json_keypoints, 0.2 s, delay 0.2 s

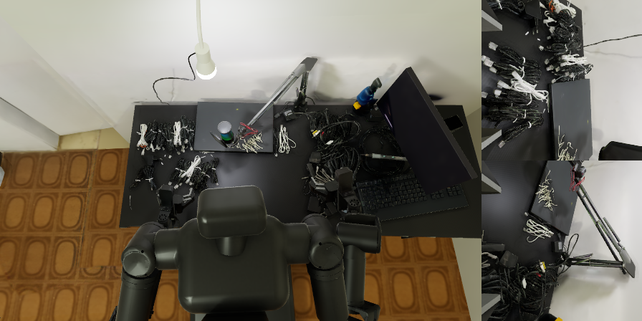R 255 -335 257, 79 20 -58, 26 -97 1, 107. L 259 224 130, 81 -13 -58, -16 -99 0, 107. Camera -32 -32 1389, 29 0 -96, -4 -100 -1
{"right": {"points": [161.1, -359.2, 327.3, 239.3, -274.1, 256.2, 271.7, -396.5, 258.0]}, "left": {"points": [162.4, 238.7, 198.9, 249.5, 161.1, 129.7, 269.2, 286.1, 130.1]}}

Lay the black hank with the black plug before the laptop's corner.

{"left": {"points": [186.0, 220.3, 193.6, 263.8, 162.7, 113.0, 282.0, 236.8, 113.8]}}
